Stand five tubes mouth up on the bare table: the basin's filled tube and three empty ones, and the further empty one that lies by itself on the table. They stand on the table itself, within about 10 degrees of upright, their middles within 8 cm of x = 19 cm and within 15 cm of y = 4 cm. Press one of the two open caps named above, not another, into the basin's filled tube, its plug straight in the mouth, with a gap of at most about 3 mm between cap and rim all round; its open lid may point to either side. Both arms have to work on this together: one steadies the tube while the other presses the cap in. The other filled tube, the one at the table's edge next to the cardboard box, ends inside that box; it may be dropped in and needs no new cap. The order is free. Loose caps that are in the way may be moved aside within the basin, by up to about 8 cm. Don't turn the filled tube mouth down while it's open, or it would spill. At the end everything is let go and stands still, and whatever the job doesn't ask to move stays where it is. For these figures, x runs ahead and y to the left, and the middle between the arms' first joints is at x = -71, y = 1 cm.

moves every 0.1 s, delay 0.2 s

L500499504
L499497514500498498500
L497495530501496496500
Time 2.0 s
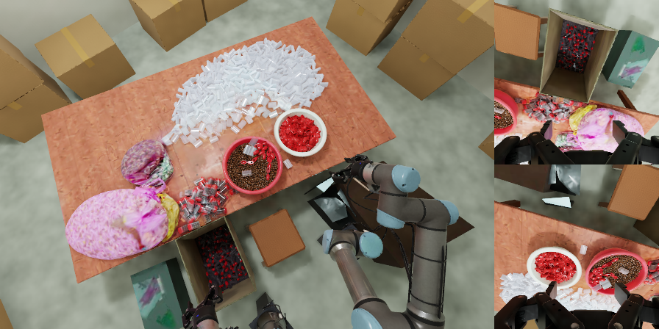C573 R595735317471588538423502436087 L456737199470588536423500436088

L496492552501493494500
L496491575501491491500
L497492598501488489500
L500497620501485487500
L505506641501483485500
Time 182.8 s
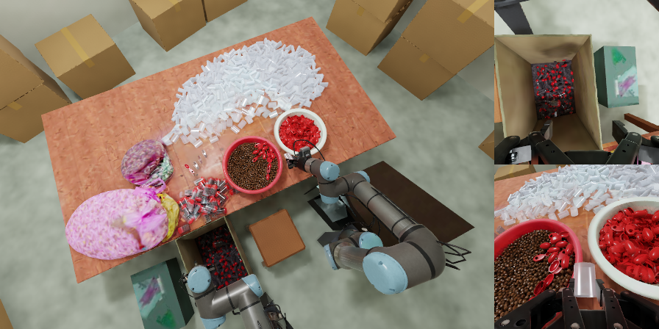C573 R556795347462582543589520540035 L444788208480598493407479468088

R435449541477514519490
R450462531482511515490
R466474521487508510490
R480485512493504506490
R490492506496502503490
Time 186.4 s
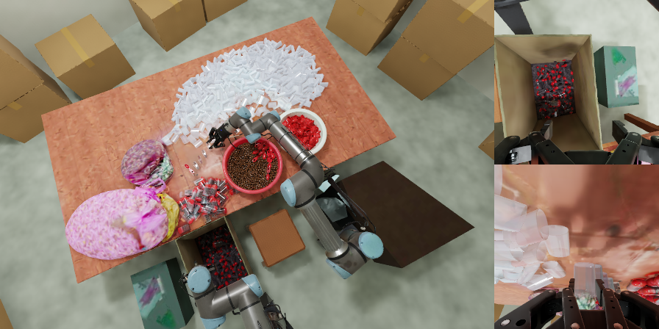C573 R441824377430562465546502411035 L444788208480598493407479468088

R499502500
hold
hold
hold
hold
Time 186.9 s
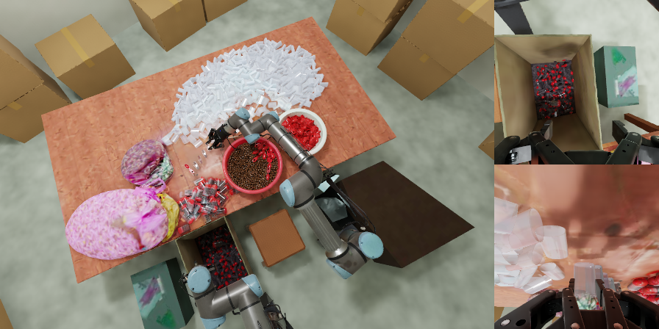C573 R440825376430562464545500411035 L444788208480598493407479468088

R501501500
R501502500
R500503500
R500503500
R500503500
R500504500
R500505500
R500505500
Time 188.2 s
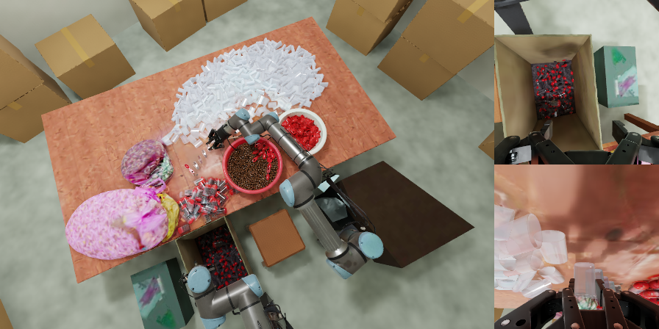C573 R440828376430562464545500411035 L444788208480598493407479468088

R500503500
hold
hold
hold
hold
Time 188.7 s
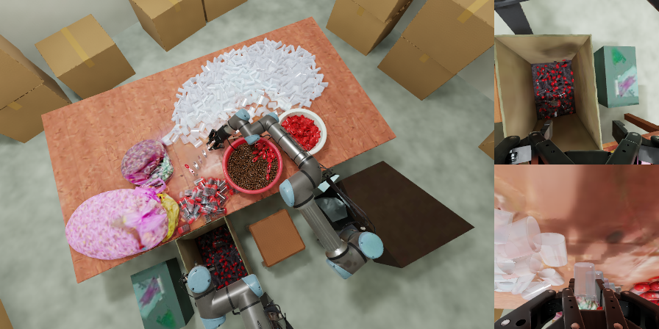C573 R440829376430562464545500411035 L444788208480598493407479468088

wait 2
R500500500500500501514
R500500500500500500511
R500500500500500500511
R500500500500500500511
R507489502500500500511
R513478505
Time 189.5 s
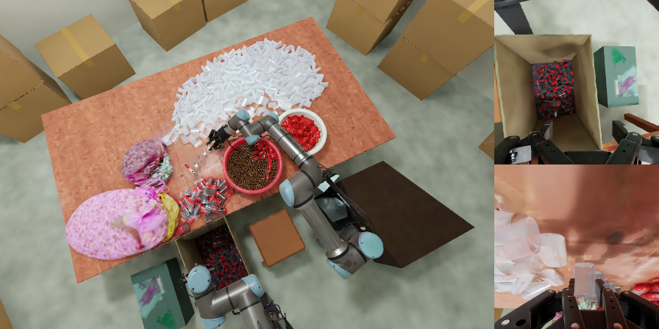C573 R440829376430562464545500411041 L444788208480598493407479468088

R526463502
R537449498
R546443492
R553438487
R557436484
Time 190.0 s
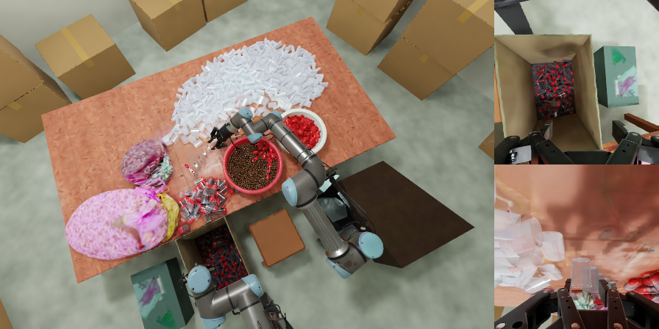C573 R446821376430562464545500411045 L444788208480598493407479468088

R559435482
R560434481
R560434481
R560434480
R560435481
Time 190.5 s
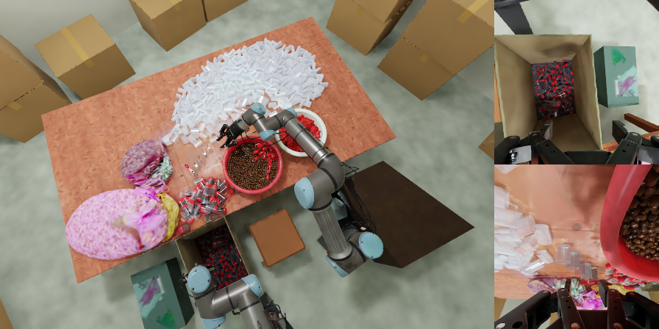C573 R463803371430562464545500411045 L444788208480598493407479468088

R546450485
R532465490
R518479494
R509488497
R504493498
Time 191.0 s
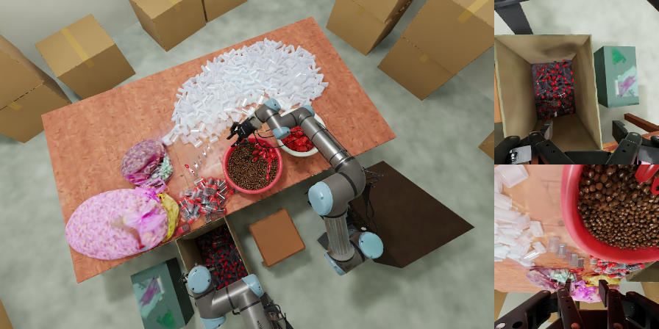C573 R477789367430562464545500411045 L444788208480598493407479468088

R502495499
R501496500
R500498500
hold
hold
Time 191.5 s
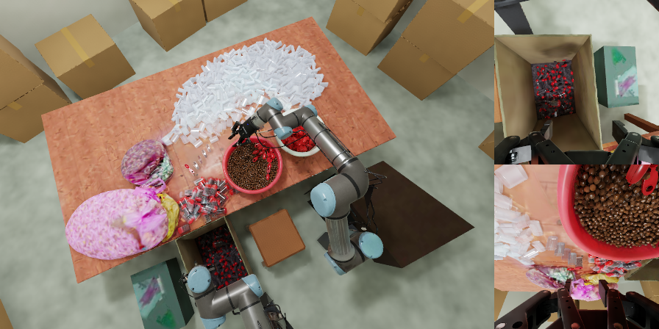C573 R478786366430562464545500411045 L444788208480598493407479468088

hold
hold
hold
hold
hold
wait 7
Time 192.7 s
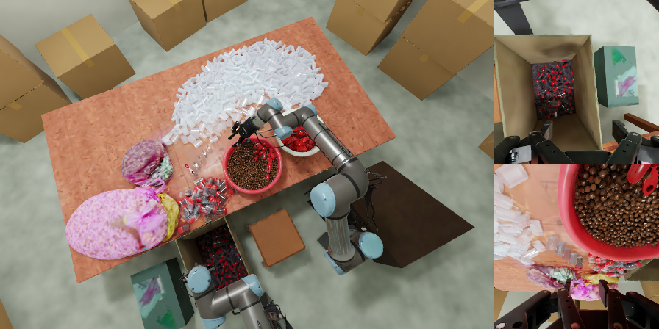C573 R478786366430562464545500411045 L444788208480598493407479468088

done
